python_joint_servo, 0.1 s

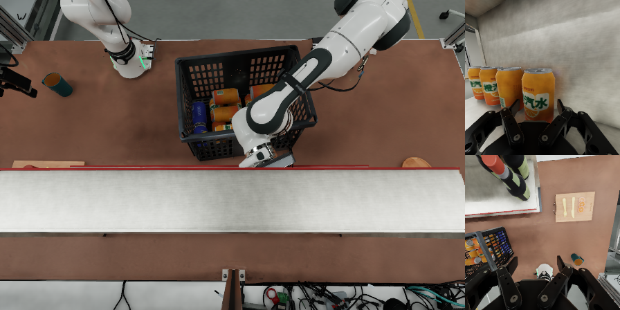R joints -2 -4 -1 -88 3 77 1, 489 -544 510, -12 4 -99, -7 -100 -3, 89. L joints -24 44 -22 -80 112 106 -120, 782 173 326, 91 41 -9, 41 -91 -1, 88. Camera 830 11 1019, -32 -1 -95, 0 100 -1
right.servo_j([-0.043, -0.066, -0.024, -1.530, 0.044, 1.339, 0.010])
right.gripper.move(0.089)
left.servo_j([-0.413, 0.775, -0.390, -1.393, 1.956, 1.857, -2.095])
left.gripper.move(0.088)

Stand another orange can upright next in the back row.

left.servo_j([-0.410, 0.768, -0.393, -1.400, 1.951, 1.861, -2.092])
